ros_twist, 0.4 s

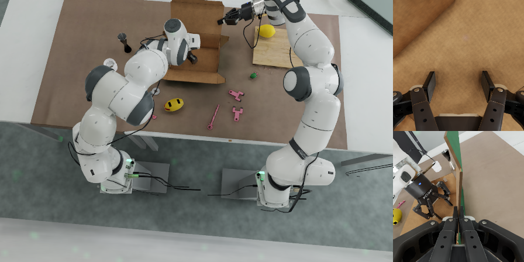R 701 -65 162, -16 90 -41, 91 -3 -41, 4. L 579 82 11, 18 -15 -97, -65 -76 0, 65. Camera -141 -8 1182, 26 1 -97, 8 -100 1

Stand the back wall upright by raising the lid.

right_twist: {linear: {x: -0.001, y: 0.000, z: 0.000}, angular: {x: 0.00, y: 0.00, z: 0.00}}
right_gripper: {position: 0.001}
left_twist: {linear: {x: 0.000, y: 0.000, z: 0.000}, angular: {x: 0.00, y: 0.00, z: 0.00}}
left_gripper: {position: 0.066}
